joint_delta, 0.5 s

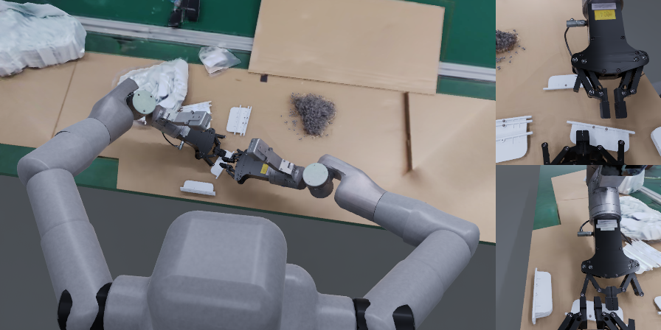R joints 52 40 -93 -93 52 -7 14, 388 55 49, 25 91 -34, 96 -26 0, 10. L joints -76 32 118 -54 -63 -25 -64, 428 72 13, -22 -80 -56, -96 27 0, 0. Camera -15 -25 1175, 34 2 -94, 7 -100 0

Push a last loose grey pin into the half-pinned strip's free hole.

R493586531432498510529501 L456543496468492515464514
